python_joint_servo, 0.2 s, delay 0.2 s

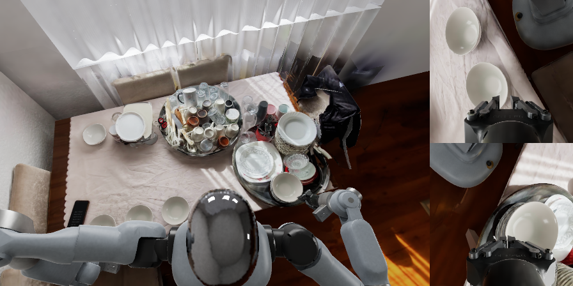R joints -138 41 89 133 -24 34 -62, 219 -379 154, 31 24 -92, 72 57 39, 3. L joints 65 36 79 -131 23 10 -37, 61 436 109, 44 -12 -89, -86 23 -46, 22. Camera -45 6 1266, 46 1 -89, -1 -100 -2
right.servo_j([-2.405, 0.718, 1.555, 2.329, -0.419, 0.593, -1.086])
right.gripper.move(0.003)
left.servo_j([1.137, 0.629, 1.375, -2.287, 0.395, 0.167, -0.638])
left.gripper.move(0.022)

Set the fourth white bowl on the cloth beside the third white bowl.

right.servo_j([-2.485, 0.773, 1.767, 2.356, -0.242, 0.677, -1.077])
right.gripper.move(0.000)
left.gripper.move(0.023)
